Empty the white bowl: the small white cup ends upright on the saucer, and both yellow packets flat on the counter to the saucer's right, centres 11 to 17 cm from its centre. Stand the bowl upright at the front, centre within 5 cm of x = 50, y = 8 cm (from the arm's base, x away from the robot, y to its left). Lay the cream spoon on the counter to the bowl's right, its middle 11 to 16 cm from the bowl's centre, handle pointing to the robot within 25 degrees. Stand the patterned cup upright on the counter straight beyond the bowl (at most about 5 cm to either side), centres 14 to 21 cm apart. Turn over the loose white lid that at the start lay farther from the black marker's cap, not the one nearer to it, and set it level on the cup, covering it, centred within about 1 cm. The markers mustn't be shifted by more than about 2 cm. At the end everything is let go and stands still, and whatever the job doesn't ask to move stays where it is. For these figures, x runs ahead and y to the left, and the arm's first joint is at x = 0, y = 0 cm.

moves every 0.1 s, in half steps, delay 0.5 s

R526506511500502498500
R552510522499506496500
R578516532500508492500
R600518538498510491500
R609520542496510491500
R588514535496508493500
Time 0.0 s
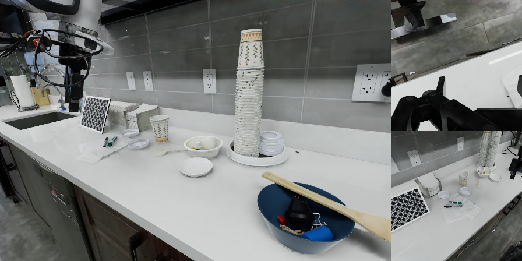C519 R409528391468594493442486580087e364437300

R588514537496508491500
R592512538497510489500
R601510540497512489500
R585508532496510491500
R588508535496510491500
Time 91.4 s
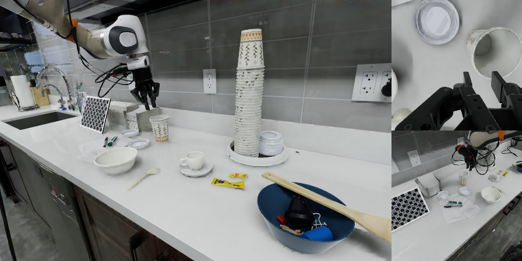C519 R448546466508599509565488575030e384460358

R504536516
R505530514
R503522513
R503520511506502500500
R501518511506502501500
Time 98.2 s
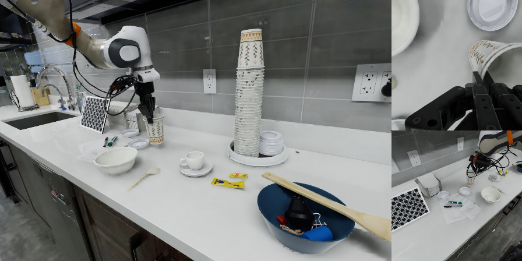C519 R450557449501600510511490599006e387454349

R506512491504486499494
R504512499504492499494
R503512503
R505512505
R507512506
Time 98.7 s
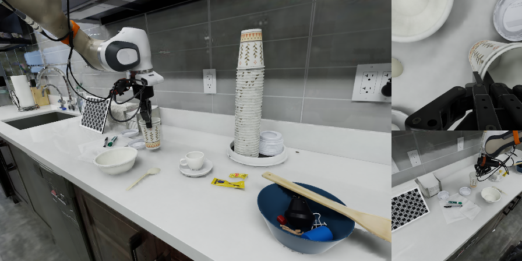C519 R450560442498599511489489599006e387451345

R508508508
R508504508
R510502511
R508502510
R508502510
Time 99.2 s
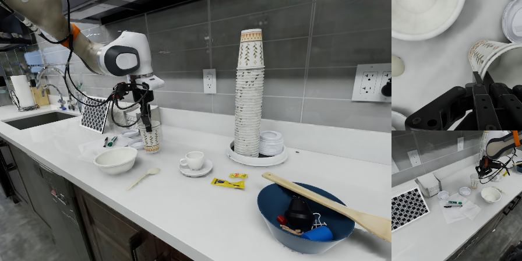C519 R450563440498599511484489598006e387451344

R508502510
R508502508
R508502508
R507502506
R505502505
R503502505
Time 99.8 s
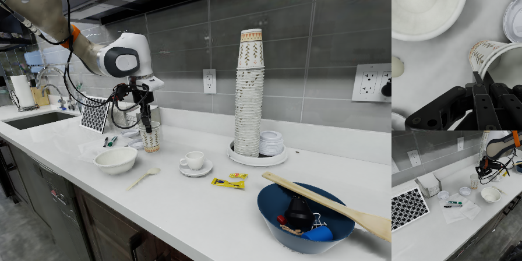C519 R450563440498599512484488598006e388451344

R503502505
R503500505
R503500505
R503500505
R501500502
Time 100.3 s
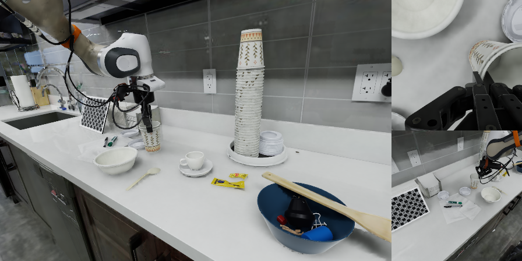C519 R451564441498599513484487598006e388451344

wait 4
R499500498498500500518
R499500498498500500518
R499500498498500500518
R498500500498500500509
R500498500
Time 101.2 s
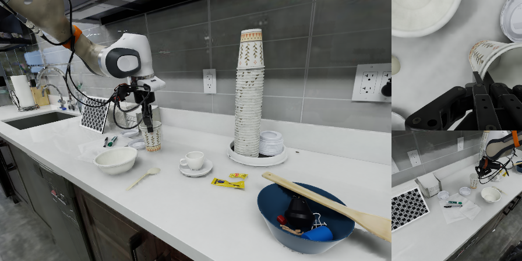C519 R451564442498599513484487598006e388452344

hold
hold
R501498496
R501500496
R501500496
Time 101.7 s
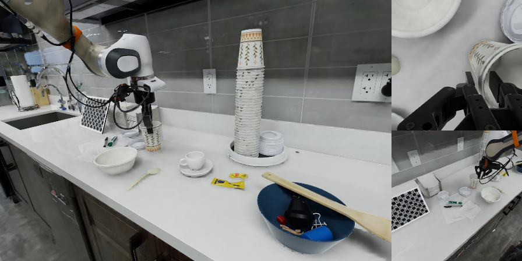C519 R451564442498599513484487598025e388452344

R501500496
R501474494
R502450492
R500436494500492498500
R496432493503482495500
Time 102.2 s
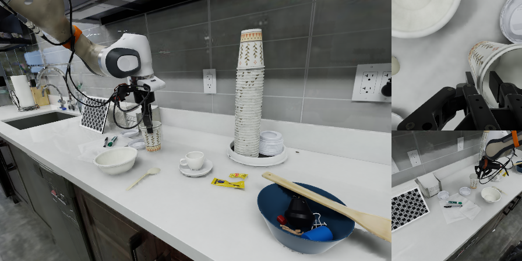C519 R451564442498599512484487598025e388452344

R489438493506466491500
R487446493507454487500
R486464490504462491500
R485480488503476495500
R483492485502486499500
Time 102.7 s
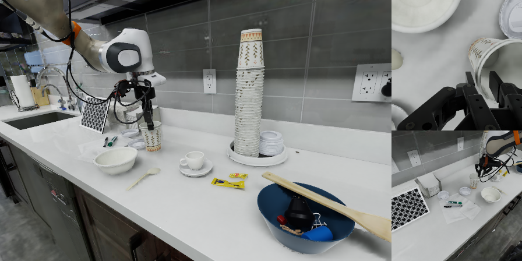C519 R452558442499599512481488598025e388451343

R484498483502492500500
R484498483502494500500
R485498486502494500500
R486496488
R492496492
